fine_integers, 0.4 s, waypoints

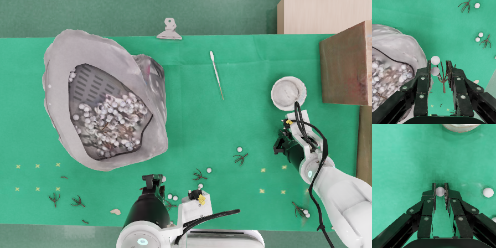R 516 -115 18, 20 4 -98, 24 -97 1, 12. L 425 222 251, 8 5 -100, -98 -18 -9, 23. Camera 625 126 889, -10 6 -99, 2 -100 -6
51608,-11519,1762,-30906,-3818,-3178,1248,42541,22214,25087,-23442,19545,-496,2334

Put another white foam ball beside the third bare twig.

51443,-11376,1912,-30865,-3877,-3165,456,42536,22195,25074,-23442,19550,-500,276
